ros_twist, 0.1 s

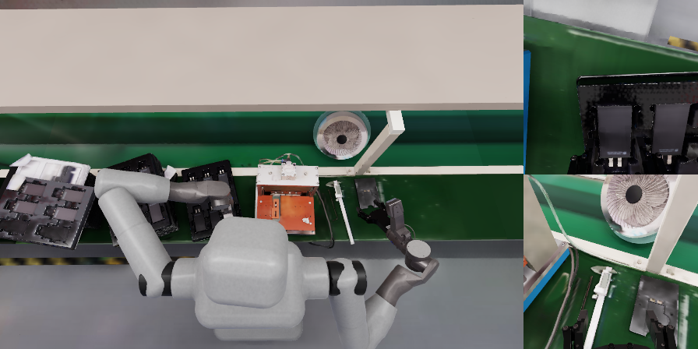R 263 -438 153, 76 32 -57, 38 -93 -1, 70. L 267 109 40, 0 0 -100, -25 97 0, 49. Camera -7 -34 1206, 36 1 -93, 0 -100 -1

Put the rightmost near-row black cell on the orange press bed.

right_twist: {linear: {x: 0.000, y: 0.000, z: 0.000}, angular: {x: 0.00, y: 0.00, z: 0.00}}
right_gripper: {position: 0.070}
left_twist: {linear: {x: 0.000, y: 0.003, z: -0.017}, angular: {x: 0.00, y: 0.00, z: 0.00}}
left_gripper: {position: 0.048}
